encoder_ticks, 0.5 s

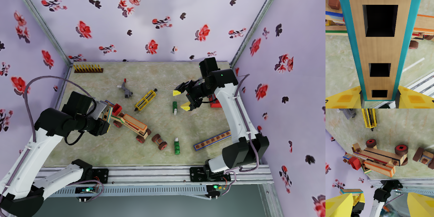R joints 12 87 94 -79 -40 57, 274 -139 272, 10 67 -74, -60 -55 -58, 57. L joints -25 58 69 -77 9 -1, 177 193 222, 30 -31 -90, -47 -87 14, 31. Camera -121 -44 912, 48 -3 -88, -2 -100 2
2179,3035,3112,1145,1598,2694,57,1762,2706,2831,1178,2147,2041,31

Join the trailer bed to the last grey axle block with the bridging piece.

2221,3076,3148,1160,1389,2947,57,1692,2648,2835,1404,2200,2142,0
